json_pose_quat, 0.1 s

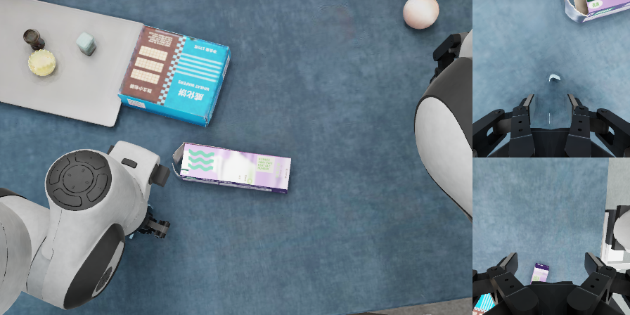R 317 -251 309, -3 -2 -100, -100 -2 3, 85. L 289 171 25, 0 -1 -100, -48 -88 0, 41. Camera 149 20 897, 26 -3 -97, -12 -99 0
{"right": {"position": [0.317, -0.251, 0.309], "rotation": [0.020, 0.715, -0.699, -0.003], "gripper": 0.085}, "left": {"position": [0.289, 0.171, 0.025], "rotation": [0.003, 0.968, -0.250, 0.002], "gripper": 0.041}}

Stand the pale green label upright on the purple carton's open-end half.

{"left": {"position": [0.291, 0.172, 0.025], "rotation": [0.001, 0.968, -0.249, 0.000]}}
